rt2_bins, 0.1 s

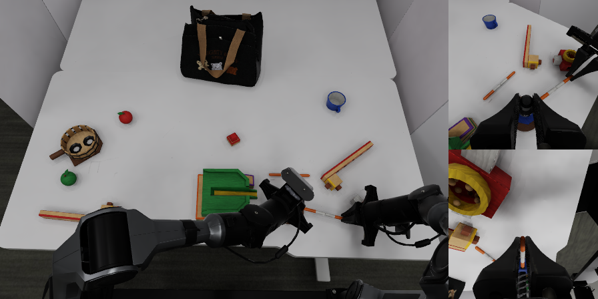R 201 -322 59, 9 41 -91, -97 23 0, 7. L 232 -181 127, 49 -55 -67, -75 -66 0, 16. Camera -3 -9 848, 44 1 -90, 3 -100 0

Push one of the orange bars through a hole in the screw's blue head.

0 128 129 128 128 128 128 255 128 128 128 128 127 128 255
